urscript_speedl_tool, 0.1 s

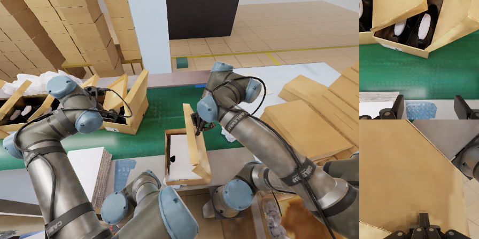R 77 564 358, -24 90 -37, 73 -9 -67, 0. L -382 554 438, -3 94 33, 100 0 9, 70. Camera 912, -2 79 62, 100 2 0

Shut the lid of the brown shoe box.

speedl(in_tool([-0.074, -0.130, 0.153, 0.00, 0.00, 0.00]), a=5) # right
rq_move(254) # right
speedl(in_tool([0.003, 0.014, 0.007, 0.00, 0.00, 0.00]), a=5) # left
rq_move(51) # left
